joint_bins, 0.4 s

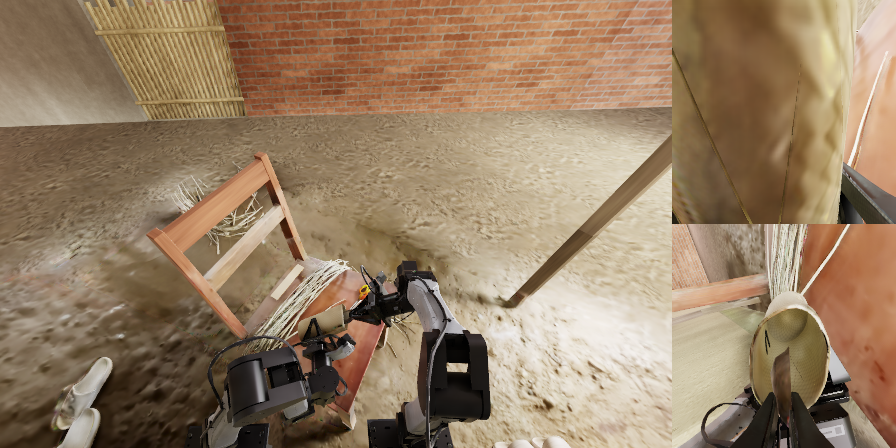R joints -4 92 61 -65 -60 5, 266 -110 154, 2 86 -50, -20 -49 -85, 9. L joints -70 119 27 84 -74 54, 261 -5 86, 100 8 -5, 0 -46 -89, 60. Camera -53 -64 881, 68 0 -74, -3 -100 -2

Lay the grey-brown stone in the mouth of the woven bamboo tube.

146 149 138 128 127 127 10 128 128 128 128 128 128 150
